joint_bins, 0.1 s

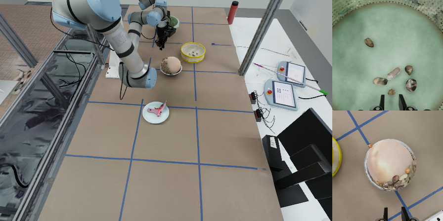R joints 22 -37 107 -119 105 105, 322 8 211, 0 0 -100, -51 -86 0, 27. L joints -32 -65 -109 -138 -111 -74, 260 585 35, 0 0 -100, 12 -99 0, 28. Camera 422 -1139 995, -3 58 -82, 100 6 0

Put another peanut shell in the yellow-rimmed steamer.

128 128 128 128 128 128 80 128 127 129 128 128 127 82
